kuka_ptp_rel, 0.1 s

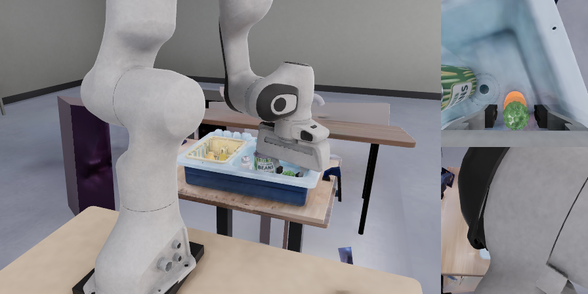R joints -14 9 -15 -156 9 165 28, 337 -205 71, 0 0 -100, -35 -94 0, 49. Camera -474 -352 467, 85 36 -37, 39 -92 -1

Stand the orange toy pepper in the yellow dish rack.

PTP_REL {A1 0.02, A2 -0.08, A3 -0.06, A4 -0.02, A5 -0.10, A6 -0.07, A7 0.06}
GRIP(49.7)
